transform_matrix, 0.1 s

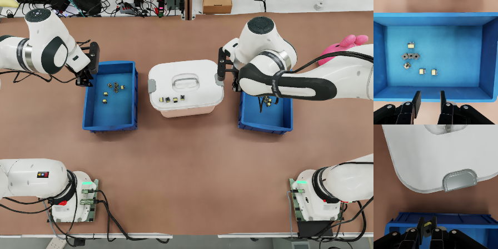R 389 -179 214, 4 0 -100, 100 -9 4, 15. L 418 439 212, -1 0 -100, -100 -6 1, 34. Camera -87 23 1040, 35 0 -94, 0 -100 -1
right matrix: 0.089 0.995 0.044 0.389 0.996 -0.089 -0.005 -0.179 -0.001 0.044 -0.999 0.214; gripper: 0.015
left matrix: 0.057 -0.998 -0.009 0.418 -0.998 -0.057 -0.003 0.439 0.002 0.009 -1.000 0.212; gripper: 0.034

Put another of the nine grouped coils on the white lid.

right matrix: 0.001 1.000 0.000 0.377 1.000 -0.001 -0.002 -0.086 -0.002 0.000 -1.000 0.228; gripper: 0.000
left matrix: 0.057 -0.998 -0.009 0.418 -0.998 -0.057 -0.003 0.439 0.002 0.010 -1.000 0.212; gripper: 0.033
